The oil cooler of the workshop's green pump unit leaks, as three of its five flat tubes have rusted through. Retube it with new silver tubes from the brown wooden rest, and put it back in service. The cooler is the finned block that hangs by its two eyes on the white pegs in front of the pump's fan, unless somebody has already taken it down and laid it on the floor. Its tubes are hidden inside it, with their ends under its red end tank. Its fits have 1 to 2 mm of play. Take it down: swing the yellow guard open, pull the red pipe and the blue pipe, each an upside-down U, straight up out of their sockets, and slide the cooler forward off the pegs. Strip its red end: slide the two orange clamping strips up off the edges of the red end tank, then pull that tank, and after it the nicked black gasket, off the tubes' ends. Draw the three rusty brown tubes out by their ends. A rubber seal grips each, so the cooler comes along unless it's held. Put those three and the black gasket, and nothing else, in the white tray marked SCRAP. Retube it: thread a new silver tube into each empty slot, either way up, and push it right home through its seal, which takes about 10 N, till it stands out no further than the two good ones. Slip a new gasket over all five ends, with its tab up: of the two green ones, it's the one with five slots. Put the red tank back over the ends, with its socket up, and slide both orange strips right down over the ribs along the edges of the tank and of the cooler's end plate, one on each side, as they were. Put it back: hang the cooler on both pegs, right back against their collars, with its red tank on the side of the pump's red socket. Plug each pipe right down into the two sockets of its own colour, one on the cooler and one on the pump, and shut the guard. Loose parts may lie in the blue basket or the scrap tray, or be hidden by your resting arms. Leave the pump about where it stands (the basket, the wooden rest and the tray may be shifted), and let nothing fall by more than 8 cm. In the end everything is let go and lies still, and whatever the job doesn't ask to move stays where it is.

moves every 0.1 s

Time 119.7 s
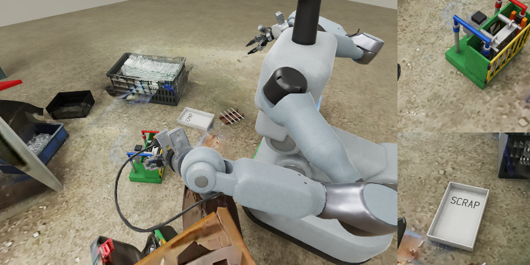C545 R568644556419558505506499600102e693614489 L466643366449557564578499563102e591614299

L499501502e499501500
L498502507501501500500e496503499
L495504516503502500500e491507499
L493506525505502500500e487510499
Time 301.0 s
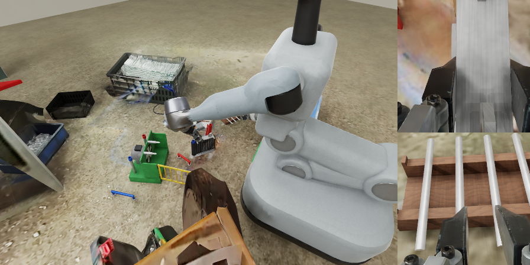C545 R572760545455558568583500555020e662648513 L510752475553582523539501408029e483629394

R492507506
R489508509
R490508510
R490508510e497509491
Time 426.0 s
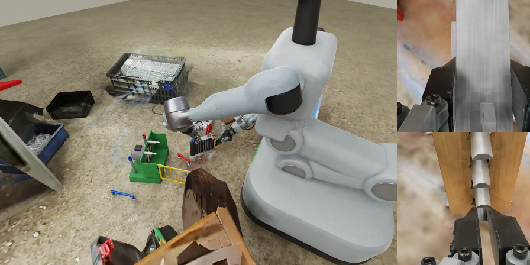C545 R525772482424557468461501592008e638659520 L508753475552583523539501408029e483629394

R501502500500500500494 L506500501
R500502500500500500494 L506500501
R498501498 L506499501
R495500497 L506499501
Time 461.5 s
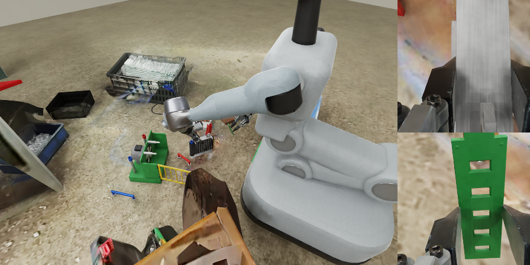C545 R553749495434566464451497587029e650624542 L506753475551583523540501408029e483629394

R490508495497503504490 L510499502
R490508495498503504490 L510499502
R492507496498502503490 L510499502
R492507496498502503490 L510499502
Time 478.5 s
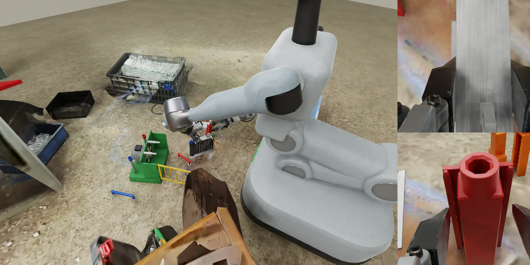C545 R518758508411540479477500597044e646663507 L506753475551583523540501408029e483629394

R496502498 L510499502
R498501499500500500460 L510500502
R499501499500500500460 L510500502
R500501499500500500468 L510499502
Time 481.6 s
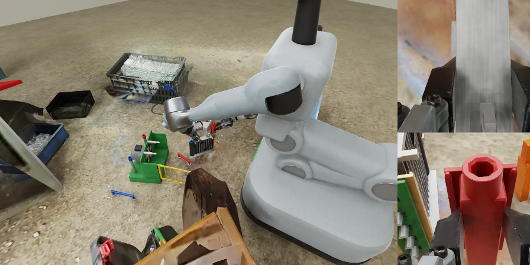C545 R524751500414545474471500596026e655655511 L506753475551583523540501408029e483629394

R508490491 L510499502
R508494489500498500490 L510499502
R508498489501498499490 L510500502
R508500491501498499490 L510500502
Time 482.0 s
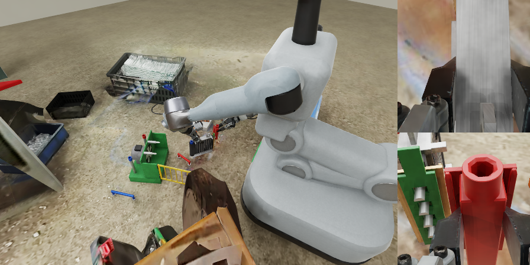C545 R528750496416546472469500595026e657653512 L506753475551583523540501408029e483629394

R509500491500497500490 L510499502
R509500491500497500490 L510499502
R509501492501498499490 L510500502
R508501492 L510500502
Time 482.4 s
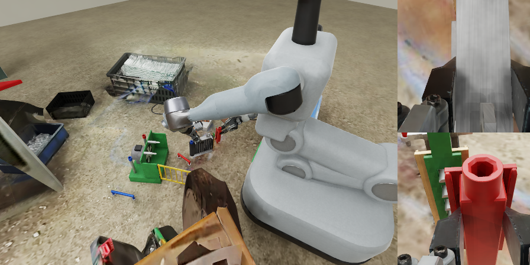C545 R532752492418548470466500594026e659652512 L506753475551583523540501408029e483629394

R505499494500499500490 L510499502
R503500495500498500490e499497506 L510499502
R501501495e497498505 L510500502
R500501496500499500490 L510500502
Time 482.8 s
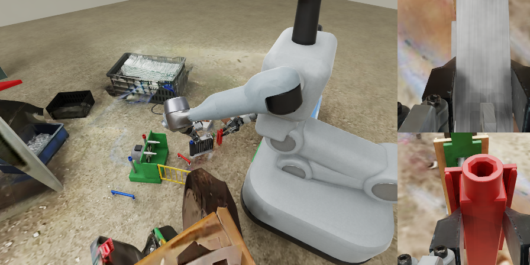C545 R534754489419549468464500593026e659651513 L506753475551583523540501408029e483629394

R500502497 L510499502
R499502497500499500490 L510499502
R499501497 L510500502
R499500497501499500490 L510500502
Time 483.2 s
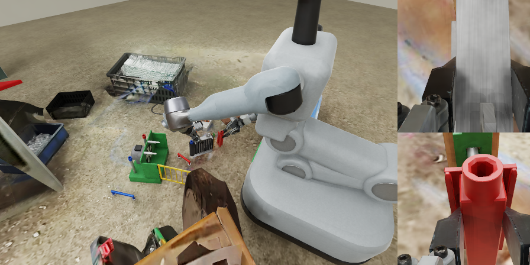C545 R535756487420550467463501593026e659652512 L506753475551583523540501408029e483629394

R499500497 L510499502
R498498499 L510499502
R495497499 L510500502
R494497499 L510500502
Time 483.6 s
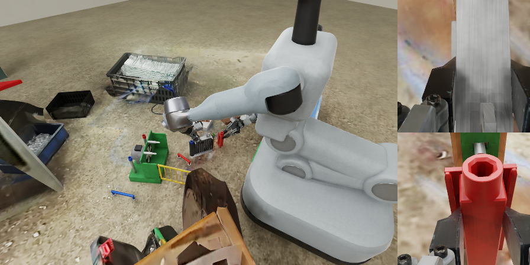C545 R535757486420551467462500592026e658652512 L506753475551583523540501408029e483629394

R492497499 L510499502
R492497500 L510499502
R492496501 L510500502
R493497500 L510500502
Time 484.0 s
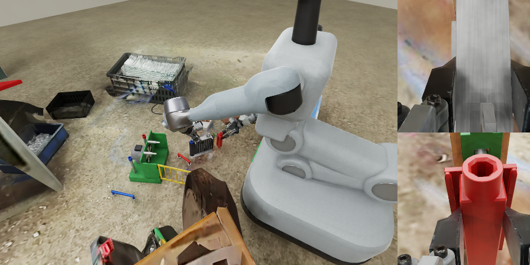C545 R534757485420551467462500592026e657653512 L506753475551583523540501408029e483629394

R493497500 L510499502
R492496499 L510499502
R492497500 L510500502
R494496501 L510500502
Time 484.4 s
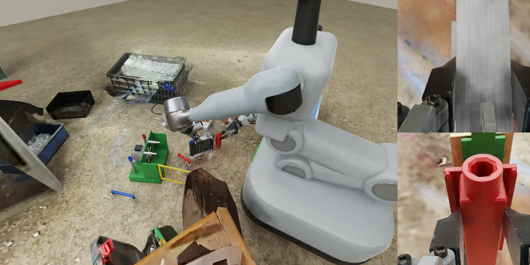C545 R532757484420550467462500592026e657654511 L506753475551583523540501408029e483629394

R496496501 L510499502
R497497502 L510499502
R497497502 L510500502
R497497502 L510500502
R497497502 L510499502
R497496502 L510499502
R498497502 L510500502
R498497501 L510500502
R498498501 L510499502
R498498501 L510499502
R499498502 L510500502
R499498502 L510500502
R499498501 L510499502
R498498501 L510499502
R499498502 L510500502
R499498502 L510500502
R499498501 L510499502
R498497502500499501490 L510499502
R498496503 L510500502
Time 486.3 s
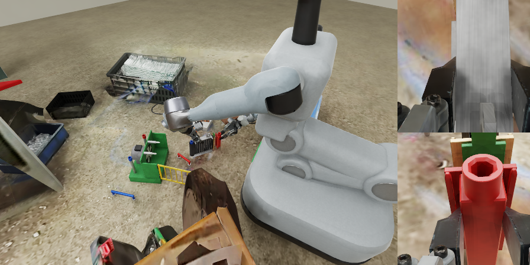C545 R531756484420550466461500592026e656654511 L506753475551583523540501408029e483629394

R498497504 L510500502
R499498503 L510499502
R499498502 L510499502
R499498502 L510500502
R499498502 L510500502
R499498502 L510499502
R500498501 L510499502
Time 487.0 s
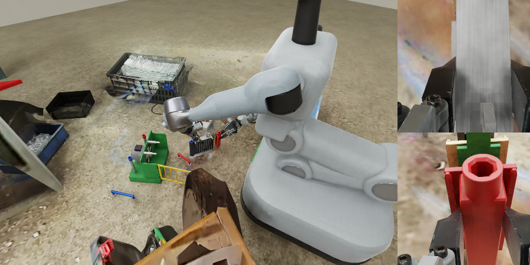C545 R531756485420550466461500592026e656654512 L506753475551583523540501408029e483629394

L510500502
L510500502
L510499502
L510499502
L510500502
L510500502
L510499502
R498501499 L510499502
R496501498 L510500502
R496501498 L510500502
R496501498 L510499502
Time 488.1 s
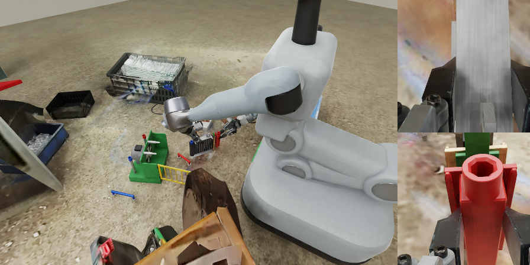C545 R530755485420549466461500592026e656654512 L506753475551583523540501408029e483629394

R496502498 L510499502
R495502497 L510500502
R496502497 L510500502
R496501497 L510499502
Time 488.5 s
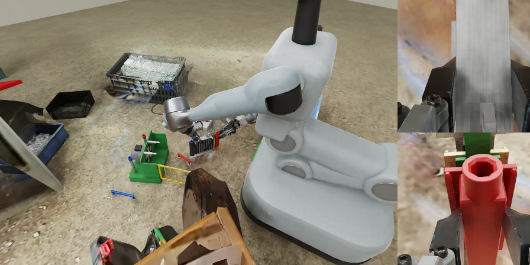C545 R529755484420549466461500592026e655655511 L506753475551583523540501408029e483629394

R495501497 L510499502
R495501497 L510500502
R495501497 L510500502
R495501497 L510499502
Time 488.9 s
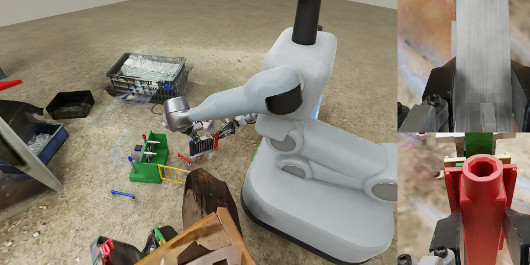C545 R527755484420549466461500592026e654656511 L506753475551583523540501408029e483629394

R494501497 L510499502
R494501497 L510500502
R496500498 L510500502
R497499498 L510499502
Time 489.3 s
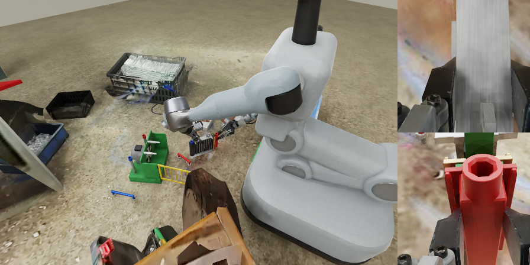C545 R526756483420550466461500592026e654656511 L506753475551583523540501408029e483629394

R497499498 L510499502
R497499498 L510500502
R497499498 L510500502
R497499498 L510499502
R497499498 L510499502
R497499498 L510500502
R497499498 L510500502
R497499498 L510499502
R497499498 L510499502
R497499498 L510500502
R497499498 L510500502
R498499498 L510499502
R499499498 L510499502
R499499498500500500519 L510500502
R499499498500500500519 L510500502
R500499498500500500517 L510499502
R501501500500500500506 L510499502
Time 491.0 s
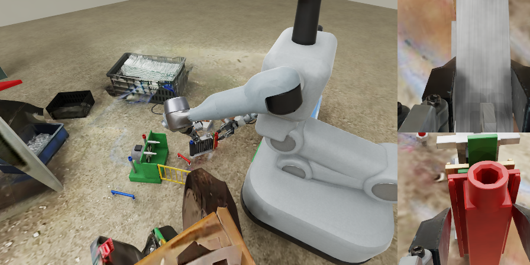C545 R526755483420550466461500592043e654656511 L506753475551583523540501408029e483629394

L510500502
R501501500 L510500502
R502502500 L510499502
R502502500 L510499502
R506499502 L510500502
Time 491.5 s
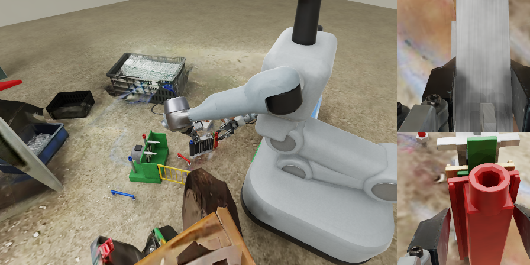C545 R526755483420549466461500592044e654656511 L506753475551583523540501408029e483629394

R511496504 L510500502
R515494506 L510499502
R515494506 L510499502
R514494506 L510500502
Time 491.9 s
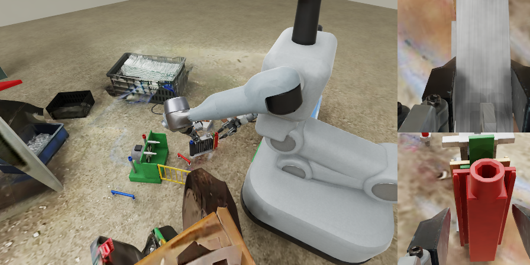C545 R530752484420549466461500592044e657653513 L506753475551583523540501408029e483629394

R512496509502497499500 L510500502
R509498513504495498500 L510499502
R507498516505494498500 L510499502
R506497516505494498500 L510500502
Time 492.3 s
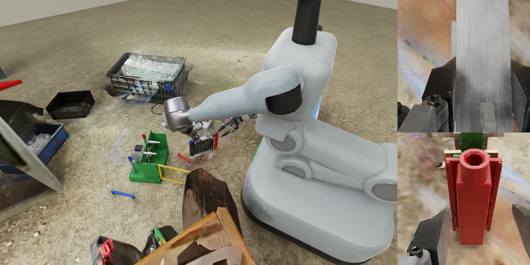C545 R533751488423552464456497590044e658649517 L506753475551583523540501408029e483629394

R505498511503496499500 L510500502
R502500511504495499488 L510499502
R501501513505493498488e491492516 L510499502
R501502519507492497492e490491519 L510500502
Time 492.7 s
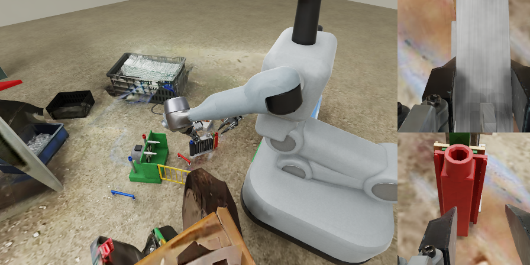C545 R534750492426555461449493586035e656646521 L506753475551583523540501408029e483629394

R502502517506492497500 L510500502
R499502515506492497500 L510499502
R497503516507492496500 L510499502
R495502516507492497500 L510500502
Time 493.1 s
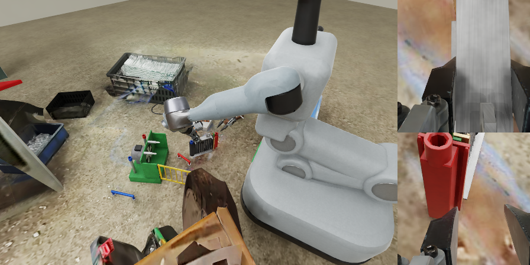C545 R532750498434562457437487577033e652644527 L506753475551583523540501408029e483629394

R497501513506494498500 L510500502
R496502512506494497500 L510499502
R494502511506492497500 L510499502
R490500513507491498500 L510500502
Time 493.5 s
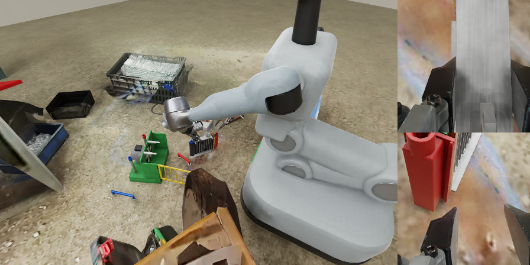C545 R529750502441567456429482568033e647644530 L506753475551583523540501408029e483629394

R493502512506493497500 L510500502
R493501510505494497500 L510499502
R492502510506493497500 L510499502
R490501511506492498500 L510500502
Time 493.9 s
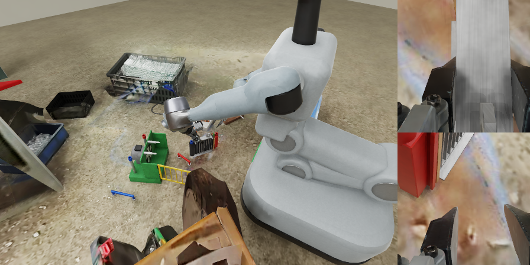C545 R526750506448573455421480558033e641645533 L506753475551583523540501408029e483629394

R491501510505493498500 L510500502
R491501510506494497500e483499509 L510499502
R490501509506493497500e481499509 L510499502
R489500510506492498500 L510500502
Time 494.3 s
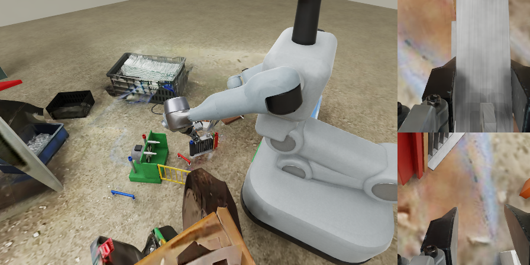C545 R521749509455578456415478548033e634645535 L506753475551583523540501408029e483629394

R489501510506493498500 L510500502
R490501509506493497500 L510499502
R489501509506493497500 L510499502
R488501510506493498500 L510500502
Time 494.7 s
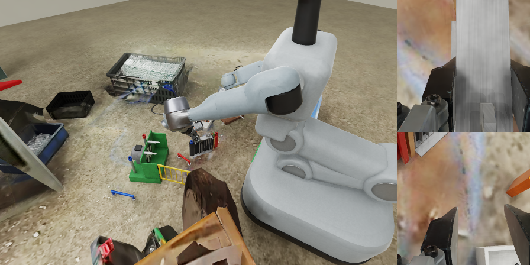C545 R517749512462582458410477536033e627646537 L506753475551583523540501408029e483629394

R488501509505493498500 L510500502
R489501509505493497500 L510499502
R488501510506493497500 L510499502
R488501509506493498500 L510500502
